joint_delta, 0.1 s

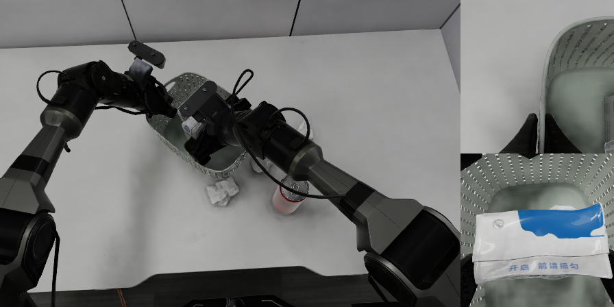R joints 40 118 -93 4 39 -10, 391 41 145, 35 40 -84, 74 -67 -1, 90. L joints -12 116 -93 -26 50 38, 464 126 133, 26 -40 -88, -62 -77 17, 4. Camera 99 6 858, 32 -1 -95, -4 -100 0

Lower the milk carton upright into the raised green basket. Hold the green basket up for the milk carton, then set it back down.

R500493494502493498502 L500500499500500500496
